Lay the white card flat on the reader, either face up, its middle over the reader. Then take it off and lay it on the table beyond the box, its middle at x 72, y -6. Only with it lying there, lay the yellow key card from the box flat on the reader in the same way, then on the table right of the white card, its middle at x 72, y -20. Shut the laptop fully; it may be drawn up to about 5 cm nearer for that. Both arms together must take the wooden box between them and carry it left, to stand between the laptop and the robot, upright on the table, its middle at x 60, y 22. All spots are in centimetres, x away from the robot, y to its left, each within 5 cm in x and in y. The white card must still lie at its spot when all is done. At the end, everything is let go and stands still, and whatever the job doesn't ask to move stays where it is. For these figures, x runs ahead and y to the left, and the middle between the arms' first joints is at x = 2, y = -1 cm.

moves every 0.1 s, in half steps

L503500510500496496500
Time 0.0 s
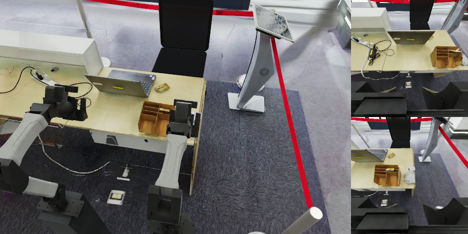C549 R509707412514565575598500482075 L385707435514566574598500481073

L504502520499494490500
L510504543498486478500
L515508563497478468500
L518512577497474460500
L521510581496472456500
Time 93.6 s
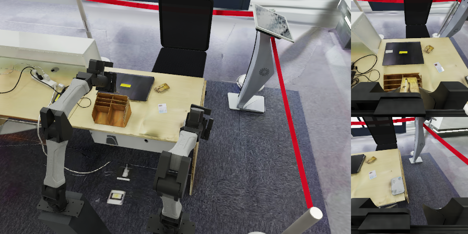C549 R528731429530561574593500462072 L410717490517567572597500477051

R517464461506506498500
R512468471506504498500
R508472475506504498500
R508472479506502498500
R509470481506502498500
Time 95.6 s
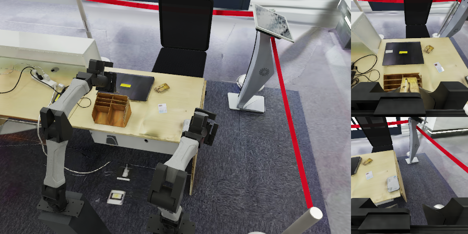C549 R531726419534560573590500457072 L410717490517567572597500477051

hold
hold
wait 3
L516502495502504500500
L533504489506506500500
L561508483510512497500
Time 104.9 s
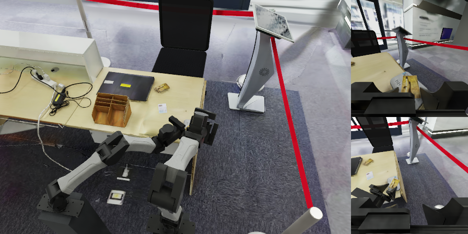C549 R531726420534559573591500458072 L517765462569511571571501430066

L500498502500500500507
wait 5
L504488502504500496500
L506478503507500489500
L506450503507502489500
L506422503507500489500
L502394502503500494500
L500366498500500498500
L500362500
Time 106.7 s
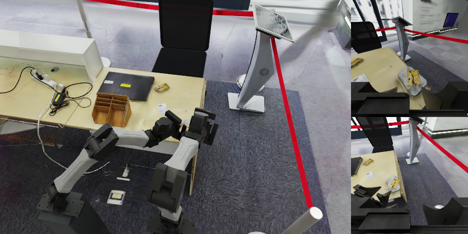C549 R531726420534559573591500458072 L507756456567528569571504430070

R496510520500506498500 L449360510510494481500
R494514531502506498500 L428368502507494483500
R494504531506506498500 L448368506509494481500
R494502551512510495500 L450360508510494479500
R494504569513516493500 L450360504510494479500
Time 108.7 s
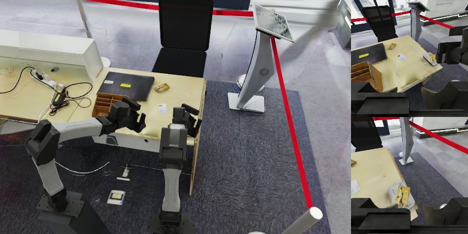C549 R521754451551557564580495440072 L451732446549551570581503441070

R493486537516504499500 L438414501509486485500
R495486537516504497500 L424416498507484487500
R495484535514502497500 L438418505509486487500
R494482531512502497500 L442416505511486487500
R498476528512502499500 L448424502511486487500
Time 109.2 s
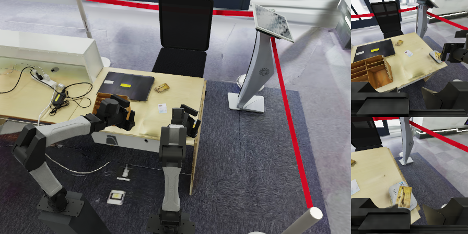C549 R520757453552556564580496440072 L439728444543555572585503447070

R498474526514502499500 L448428500511486487500
R498474524512502499500 L452428502513486487500
R498476524512502497500 L462428505515488485500
R498480520510502497500 L475430508515492485500
R499486514508502499500 L479432512517492485500
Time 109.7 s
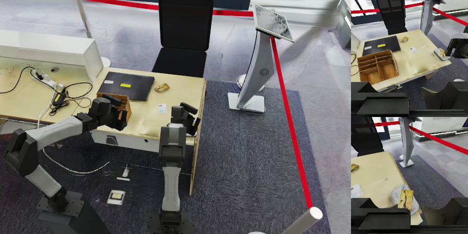C549 R520754456553553567579498439072 L429727442537559572588503452070

R500496506 L483434513517492485500
L487432513517494485500
L487430513519494484500
L487430513519494484500
L487428513521494484500
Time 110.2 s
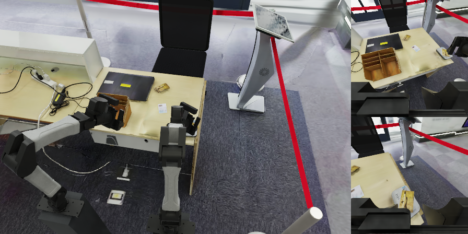C549 R520753456553552567579499439072 L425726441535561571589503454070

L493430515521494484500
L497434516521496484500
L503436516521496484500
L503436518521496484500
L503434518521496484500
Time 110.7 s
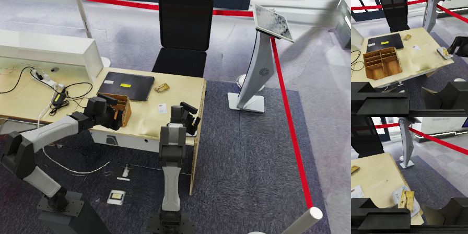C549 R520753456553552567579499439072 L424726440534561571589503455070

L503434518521496484500
L505438518521496484500
L507452517517498487500
L509470517513498491500
L507486513508498495500
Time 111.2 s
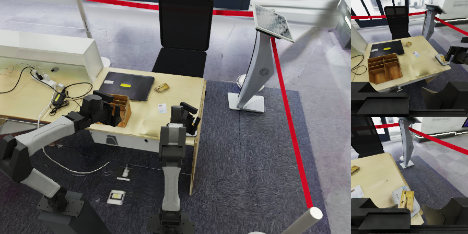C549 R520753456553552567579499439072 L424718442537553577590501456070

L505496508
L502500504
hold
L500506500
L500506498
L500506498
L500506498
L500506498
L500506500
L498506500
L498506500
L498506500
L500504498
hold
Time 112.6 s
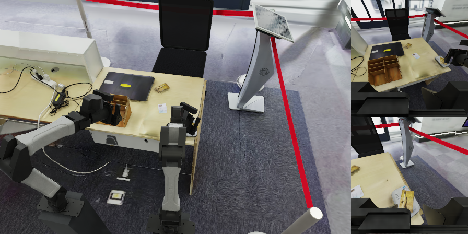C549 R520754456553552567579499439072 L424717443537551577590500457070

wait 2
R500504506
R503508512
R508520525
R513534533
R508530525
R509530517
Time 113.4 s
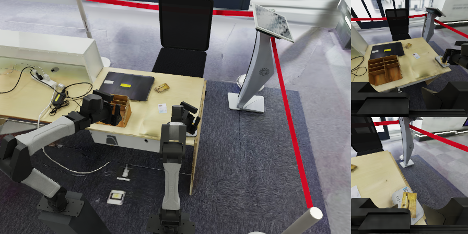C549 R520758460553553566579498439072 L424717443537551578590500457070

R509526515
R507516515
R505516514
R503514510506496498500
R503512510506496498500
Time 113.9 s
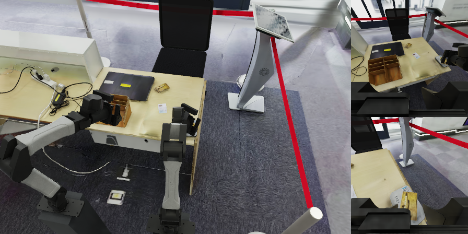C549 R521762461553553566579498439072 L424717443537551577590500457070

R502518506
R502524500
R502528496
R502526494
R501528492
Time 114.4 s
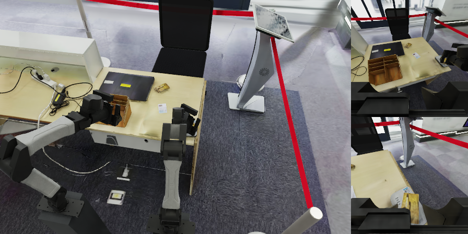C549 R521763463553551568579499439072 L424718443537552577590500457070

R501528490
R501528490
R501526488
R501522490
R501520490
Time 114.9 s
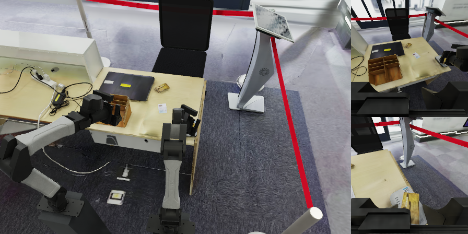C549 R521764463553551568579499439072 L424718443537552577590500457070

R501518490
R501520488
R501518490
R502512494
R501512492
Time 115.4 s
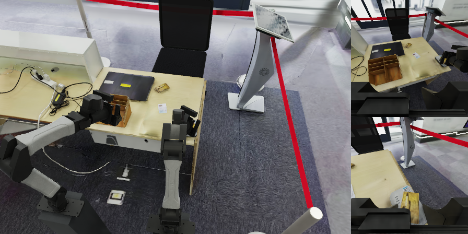C549 R521765463552550569580499440072 L424718443537552577590500457070

R501512492
R501512492
R501512492494500500500
R501512492494500500500
R501512492494500500500
R501510492494500500500
R501510492
R501510492
R501510492494500498486
R501510492494500498486
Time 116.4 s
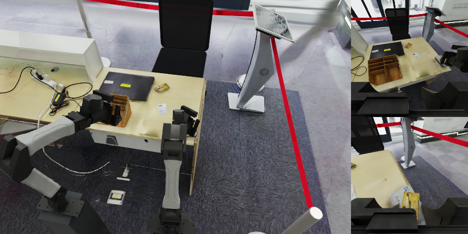C549 R521765463552550569580500440059 L424718443537552577590500457070

R501510492494500498484
R500510494494500498494
R498510494494500498494
R499510492494500498500
R499510492494500498500
R499510492494500498500
R500510494494500498504
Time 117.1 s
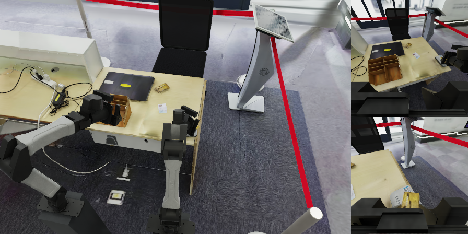C549 R521765463552550569580499440052 L424718443537552577590500457070

R500508494
R500508494
R500508494
R500508494
R500502498502502498500
R500496504508502497500
R503482516520502498500
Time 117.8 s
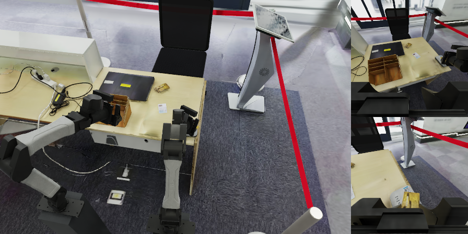C549 R521765463553550569580498440052 L424718443537552577590500457070

R504466528534500497500
R502438530534500499500
R500412530530500500500
R500402530528500502500
R500394530528500502500
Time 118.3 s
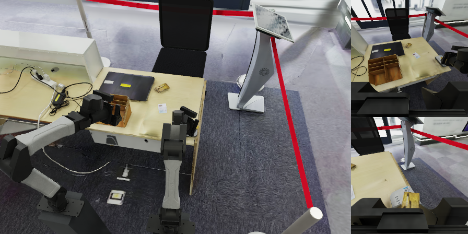C549 R522765463553547570580499440052 L424718443537552577590500457070

R500394530528500502500
R501394534530500502500
R501396538532500501500
R501396542534500501500
R499396542536500501500
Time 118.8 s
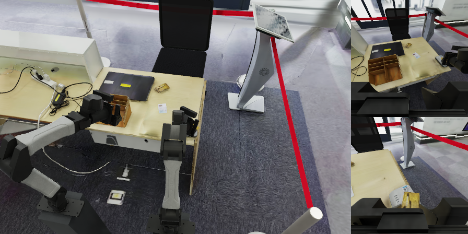C549 R522765461553550569580496440052 L424718443537552577590500457070

R501394542536500501500
R500398544536500501500
R500402544534500501500
R501420540532500501500
R501442534526500502500
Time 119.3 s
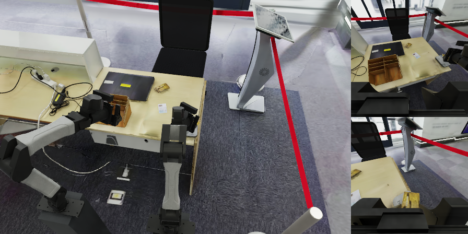C549 R522755464553544572580501440052 L424718443537552577590500457070

R500466526518500503500
R499484516512500501500
R499492512508500501500
R498498506
R498504502
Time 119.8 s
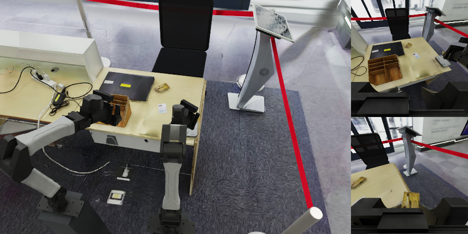C549 R522751467553538575580507440052 L424718443537552577590500457070

R498506500
R500508498
R500508498
R500508498
R500508498
R500508498
R500508498
R500508498
R495506510496494500500
R492506523494488498500
R482508550490476499500
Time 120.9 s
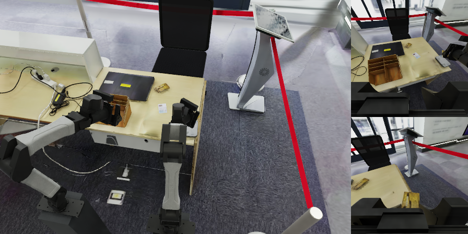C549 R521749470551537578582508443052 L424718443537552577590500457070

R475516564484466497500
R480528548480470498500
R476536546476466496500
R472540548474462496500
R475540542476466496500
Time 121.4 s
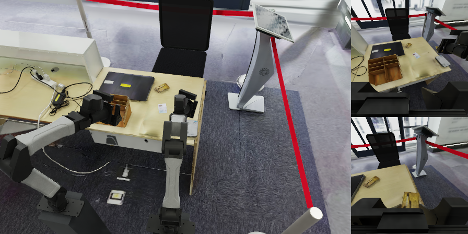C549 R517747485536539585591506459052 L424718443537552577590500457070

R474538544476464498500
R470540547474462496500
R470540553474462496500
R470544549474462496500
R471560532474464496500
